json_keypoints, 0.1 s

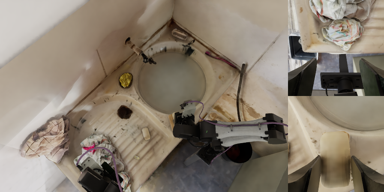R 213 -177 91, 71 -33 -62, -52 -84 -15, 44. L 241 262 215, 40 1 -92, 0 -100 -1, 66. Camera 122 173 1214, 25 -27 -93, -73 -68 0
{"right": {"points": [128.0, -137.4, 165.3, 230.0, -149.6, 95.5, 197.0, -203.4, 85.9]}, "left": {"points": [193.4, 261.6, 325.0, 241.2, 219.2, 214.6, 241.5, 305.3, 215.3]}}

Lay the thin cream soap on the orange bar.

{"right": {"points": [132.8, -133.6, 162.8, 229.9, -151.6, 89.6, 202.1, -196.5, 83.1]}, "left": {"points": [193.5, 261.6, 325.1, 241.1, 219.2, 214.7, 241.5, 305.1, 215.3]}}
